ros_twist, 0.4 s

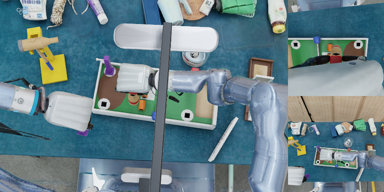R 349 58 198, -17 2 -99, 8 100 1, 24, tips -6 96 115, -22 114 143, -25 79 89, -39 79 74, -58 82 68. L 222 192 326, -13 5 -99, -16 -99 -3, 15, tips 2 99 116, 24 112 142, 24 77 86, 39 75 74, 56 75 66. Camera 32 7 1244, 28 2 -96, 6 -100 0

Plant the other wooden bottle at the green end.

right_twist: {linear: {x: -0.023, y: -0.256, z: 0.002}, angular: {x: 0.00, y: 0.00, z: 0.00}}
right_gripper: {position: 0.000}
right_thumb: {thumb_x: 0.000, thumb_y: 0.000, thumb_z: 0.000}
right_index: {index_x: 0.000, index_y: 0.000, index_z: 0.000}
right_middle: {middle_x: 0.000, middle_y: 0.000, middle_z: 0.000}
right_ring: {ring_x: 0.000, ring_y: 0.000, ring_z: 0.000}
right_little: {little_x: 0.000, little_y: 0.000, little_z: 0.000}
left_twist: {linear: {x: 0.177, y: -0.021, z: -0.163}, angular: {x: -0.05, y: -0.07, z: 0.10}}
left_gripper: {position: 0.000}
left_thumb: {thumb_x: 0.000, thumb_y: 0.000, thumb_z: 0.000}
left_index: {index_x: 0.000, index_y: 0.000, index_z: 0.000}
left_middle: {middle_x: 0.000, middle_y: 0.000, middle_z: 0.000}
left_ring: {ring_x: 0.000, ring_y: 0.000, ring_z: 0.000}
left_little: {little_x: 0.000, little_y: 0.000, little_z: 0.000}
